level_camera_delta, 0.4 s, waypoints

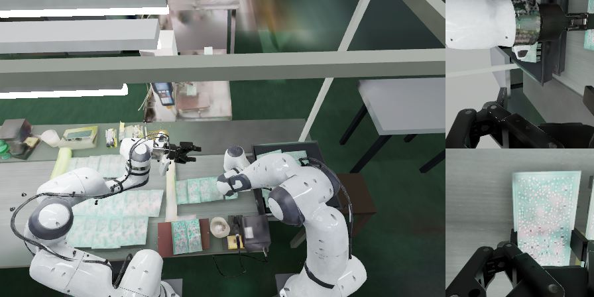R 43 1234 600, -4 100 0, -99 -4 -11, 62. L -112 1010 658, 93 34 9, -34 94 -3, 88. Camera 1250, 0 82 57, 100 0 0

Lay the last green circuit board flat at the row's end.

R494492496497499520499 L500500500500500500499
